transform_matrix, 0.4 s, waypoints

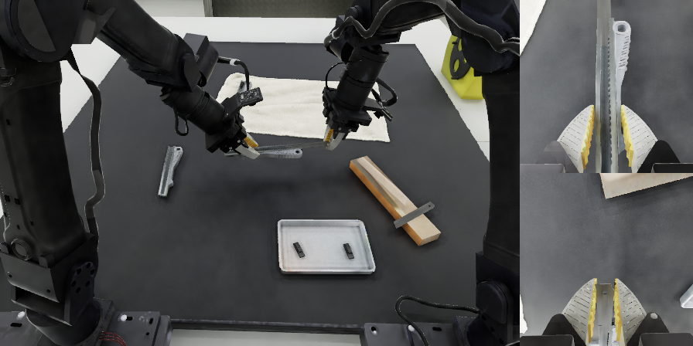R 372 -97 73, -6 25 -97, -98 -19 1, 12. L 341 57 76, 11 -65 -75, -98 -18 1, 22. Camera -185 19 509, 73 3 -69, 4 -100 0
right matrix: 0.182 -0.981 -0.060 0.372 -0.950 -0.191 0.245 -0.097 -0.252 0.013 -0.968 0.073; gripper: 0.012
left matrix: 0.140 -0.984 0.111 0.341 -0.736 -0.178 -0.653 0.057 0.662 0.010 -0.750 0.076; gripper: 0.022

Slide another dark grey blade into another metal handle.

right matrix: 0.172 -0.983 -0.071 0.368 -0.948 -0.184 0.259 -0.084 -0.267 0.023 -0.963 0.072; gripper: 0.006
left matrix: 0.141 -0.984 0.113 0.341 -0.739 -0.180 -0.650 0.057 0.659 0.008 -0.752 0.076; gripper: 0.000
